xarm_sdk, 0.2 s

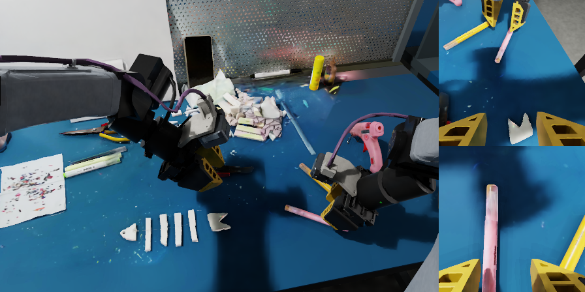R 301 -263 37, 34 47 -81, 88 -47 9, 35. L 317 -51 135, -13 -78 -61, -99 17 0, 35. Camera -90 -30 579, 72 -5 -69, -7 -100 0
right.set_servo_cartesian([300.6, -262.8, 36.9, 173.6, -35.1, 65.2])
right.set_gripper_position(318)
left.set_servo_cartesian([317.0, -51.1, 134.6, 179.8, -52.3, -99.3])
left.set_gripper_position(316)

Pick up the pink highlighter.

right.set_servo_cartesian([298.6, -261.7, 36.1, 174.4, -35.5, 64.7])
right.set_gripper_position(314)
left.set_servo_cartesian([315.4, -53.6, 137.8, 178.7, -53.2, -98.8])
left.set_gripper_position(307)
